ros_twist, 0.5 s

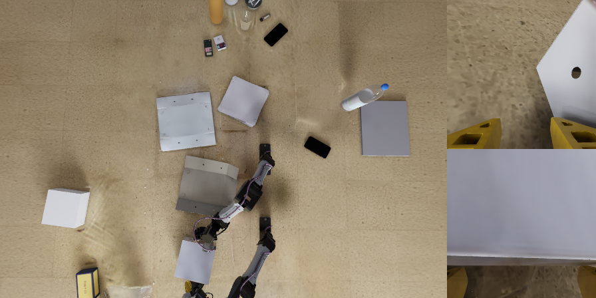R 386 258 47, 46 69 -57, 87 -21 44, 75. L 468 502 42, 76 -49 -42, -37 -86 34, 35. Camera 264 -196 1237, 0 -8 -100, -100 -1 0

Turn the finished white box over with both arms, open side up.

right_twist: {linear: {x: -0.023, y: -0.016, z: 0.062}, angular: {x: 0.41, y: 0.56, z: 0.20}}
right_gripper: {position: 0.075}
left_twist: {linear: {x: -0.040, y: -0.010, z: 0.064}, angular: {x: -0.03, y: -0.02, z: 0.06}}
left_gripper: {position: 0.036}
